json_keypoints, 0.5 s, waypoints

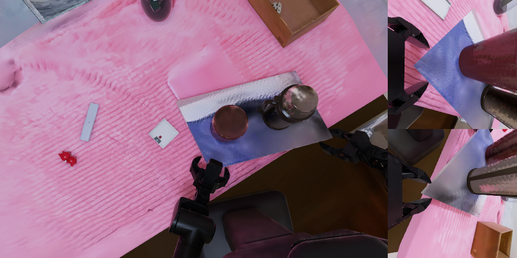R 287 -345 31, 47 43 -77, 68 -74 0, 47. L 284 92 10, 51 -35 -79, -57 -82 0, 94. Camera 282 170 1183, 12 -3 -99, -20 -98 0
{"right": {"points": [230.0, -396.4, 123.0, 264.3, -320.2, 30.7, 309.4, -369.3, 30.9]}, "left": {"points": [222.9, 134.5, 105.0, 250.8, 45.6, 10.2, 316.5, 139.2, 10.7]}}

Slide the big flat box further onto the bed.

{"right": {"points": [295.1, -398.2, 125.0, 323.4, -319.5, 32.8, 372.1, -364.0, 33.3]}, "left": {"points": [238.5, 128.7, 105.0, 274.4, 42.2, 10.7, 331.5, 141.4, 10.9]}}
